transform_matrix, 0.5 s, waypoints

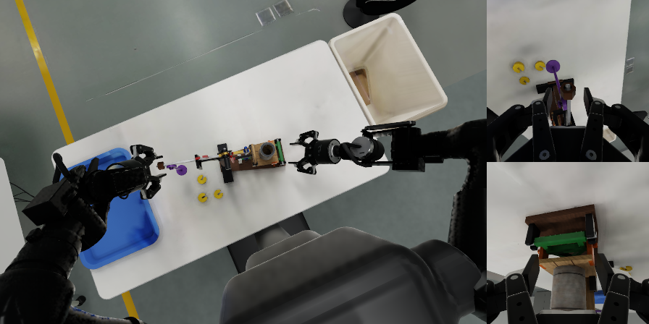R 301 -153 91, 28 54 -80, -91 42 -3, 62. L 380 249 243, 19 -29 -94, 95 -18 25, 49. Camera 235 51 926, 11 -4 -99, -33 -94 0
right matrix: -0.315 -0.908 0.275 0.301 -0.731 0.417 0.540 -0.153 -0.605 -0.031 -0.795 0.091; gripper: 0.062
left matrix: 0.243 0.951 0.191 0.380 0.940 -0.183 -0.288 0.249 -0.239 0.249 -0.938 0.243; gripper: 0.049

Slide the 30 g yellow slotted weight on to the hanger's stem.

right matrix: -0.315 -0.908 0.275 0.301 -0.731 0.417 0.539 -0.153 -0.605 -0.031 -0.796 0.091; gripper: 0.063
left matrix: 0.244 0.951 0.191 0.371 0.940 -0.184 -0.287 0.258 -0.237 0.250 -0.939 0.287
